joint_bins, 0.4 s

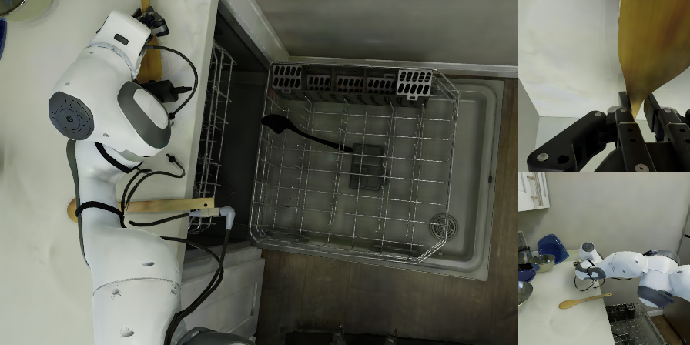R joints 54 69 -44 -55 25 156 26, 824 448 34, 71 7 -70, -9 100 0, 19. Camera 455 0 856, 8 25 -96, 3 -97 -25

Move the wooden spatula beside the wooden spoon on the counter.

121 80 173 65 134 167 60 0
